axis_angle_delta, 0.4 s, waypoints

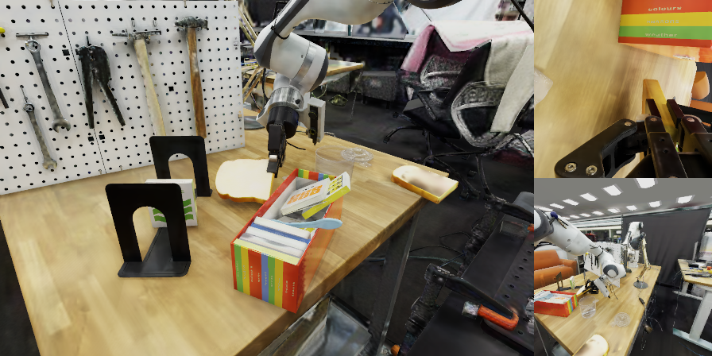R 588 96 67, -50 70 -51, -28 43 86, 14. Camera 132 528 392, 65 -59 -48, -68 -74 -1

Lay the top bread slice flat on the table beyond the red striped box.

position: -0.8 -0.2 -1.3; rotation: 0.35 -0.22 0.91 2.5; gripper: 0.0
